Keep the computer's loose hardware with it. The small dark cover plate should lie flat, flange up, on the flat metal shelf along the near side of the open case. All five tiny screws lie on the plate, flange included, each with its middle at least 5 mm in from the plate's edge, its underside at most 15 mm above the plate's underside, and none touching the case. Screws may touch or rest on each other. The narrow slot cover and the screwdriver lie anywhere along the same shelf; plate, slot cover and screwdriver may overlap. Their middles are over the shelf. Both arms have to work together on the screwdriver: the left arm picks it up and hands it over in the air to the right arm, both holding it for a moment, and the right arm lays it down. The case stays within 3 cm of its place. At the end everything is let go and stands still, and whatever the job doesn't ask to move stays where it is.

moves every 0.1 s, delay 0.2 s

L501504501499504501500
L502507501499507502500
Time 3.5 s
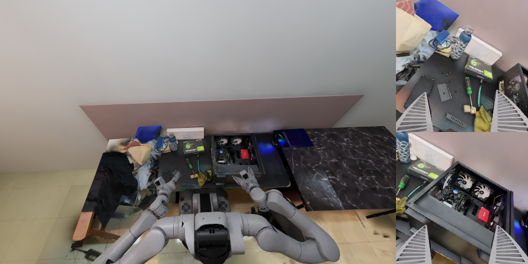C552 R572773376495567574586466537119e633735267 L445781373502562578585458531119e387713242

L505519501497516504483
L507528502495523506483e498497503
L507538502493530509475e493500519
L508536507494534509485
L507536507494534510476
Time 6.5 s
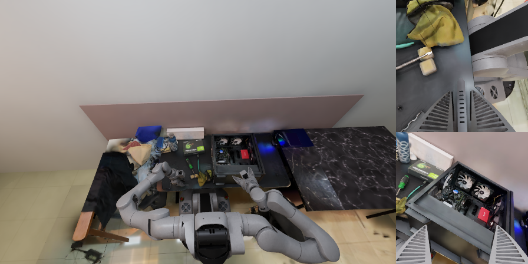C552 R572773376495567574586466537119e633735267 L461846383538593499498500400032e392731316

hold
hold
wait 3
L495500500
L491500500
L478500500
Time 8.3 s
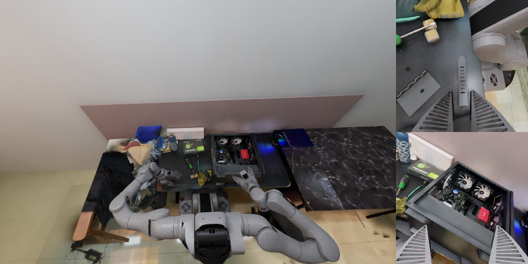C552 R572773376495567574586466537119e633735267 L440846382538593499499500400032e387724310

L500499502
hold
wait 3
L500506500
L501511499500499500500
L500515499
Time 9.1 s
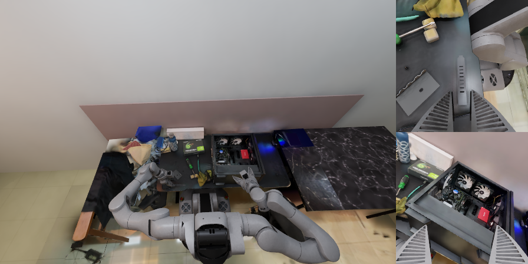C552 R572773376495567574586466537119e633735267 L440846383538593500499500400032e387723311

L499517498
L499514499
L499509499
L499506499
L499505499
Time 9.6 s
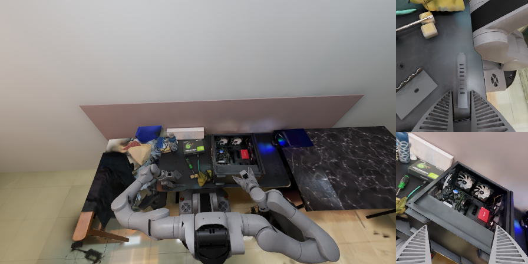C552 R572773376495567574586466537119e633735267 L440851383538592501500500400032e388726312

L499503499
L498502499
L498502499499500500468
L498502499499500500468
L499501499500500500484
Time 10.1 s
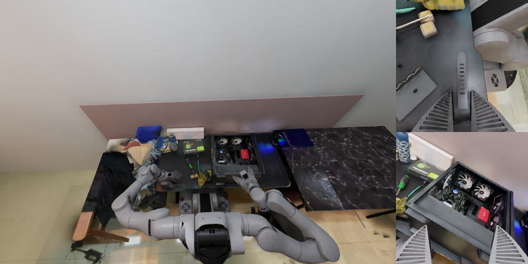C552 R572773376495567574586466537119e633735267 L440852383538592500500500400024e389727312

L499501499500500500484
L499501499500500500484
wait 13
L499494499
L499487499
L509475501
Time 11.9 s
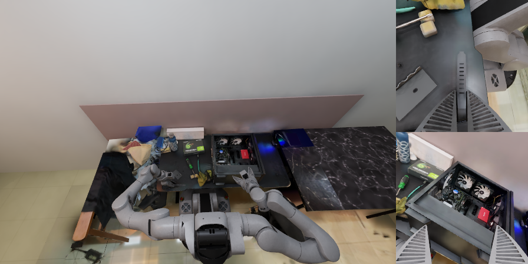C552 R572773376495567574586466537119e633735267 L440852382538592500500500400016e388726312

L517466503
L532457506
L543452507
L551449508
L552448509
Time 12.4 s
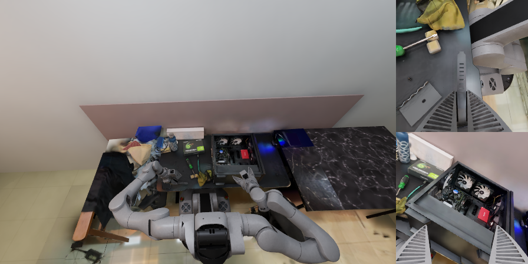C552 R572773376495567574586466537119e633735267 L451836384538593500500500400016e388722313

L553448509
L552447510
L553447511e517486535
L553448510e521480539
L556448517
